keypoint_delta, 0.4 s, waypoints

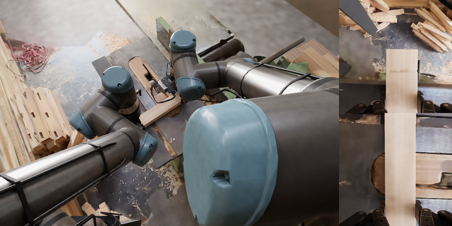R 37 732 434, 1 100 1, -59 0 80, 48. L -137 735 306, 0 100 0, -60 0 80, 48. Camera 755, -1 90 44, 100 1 0

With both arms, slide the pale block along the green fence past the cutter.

R459502563472500529522500466 L451501571525501467475501529
